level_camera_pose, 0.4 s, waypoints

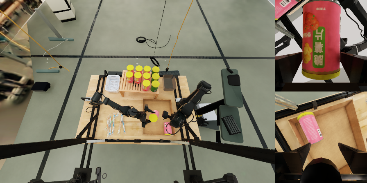R 271 895 101, -30 94 -18, -89 -20 41, 79. L 124 795 120, 99 7 -13, 15 -52 84, 69. Camera 1014, -1 91 41, 100 1 0
R568724275470594482411480541079 L531699280599507487515448584069

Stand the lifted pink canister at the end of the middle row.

R569725271483598488404486525080 L527697282599509505499459591058
